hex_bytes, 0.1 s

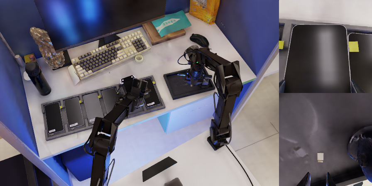R 267 1167 758, -1 100 1, 99 1 -14, 20. L -43 1148 683, -12 76 64, 94 -12 32, 76. Camera 1209, -1 86 52, 100 1 0

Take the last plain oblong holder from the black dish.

800800800800800800C457EA80682181283883A4BA
